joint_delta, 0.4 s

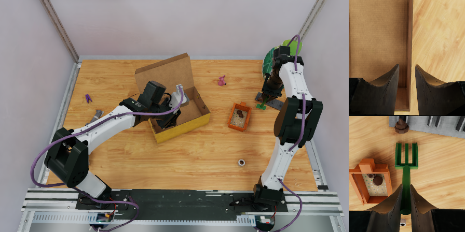R joints -10 119 108 -66 2 12, 415 -373 104, 19 -8 -98, -36 -93 1, 13. L joints -37 90 65 -26 21 20, 287 31 133, 27 -65 -71, -91 -42 5, 23. Camera -162 10 956, 50 2 -87, 1 -100 -1

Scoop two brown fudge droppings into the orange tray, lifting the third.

R538375332638549561487 L500500500500500500501
